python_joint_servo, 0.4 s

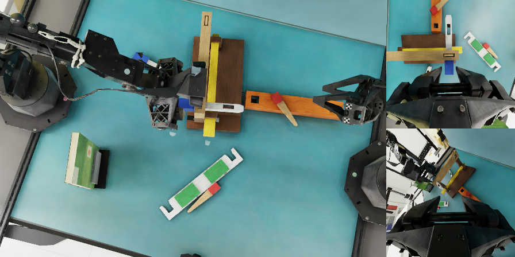R joints -59 -43 65 -107 -49 126, 118 -221 212, 10 89 -45, 71 -38 -59, 62. L joints 3 -4 30 8 38 -11, 40 67 143, 12 -43 -90, -98 -18 -4, 40. Camera -206 -21 979, 23 6 -97, 26 -97 0
right.servo_j([-1.024, -0.756, 1.131, -1.872, -0.847, 2.202])
right.gripper.move(0.062)
left.servo_j([0.059, -0.065, 0.519, 0.143, 0.665, -0.196])
left.gripper.move(0.040)

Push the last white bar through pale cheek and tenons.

right.gripper.move(0.063)
left.servo_j([0.097, -0.198, 0.517, 0.104, 0.830, -0.080])
left.gripper.move(0.044)
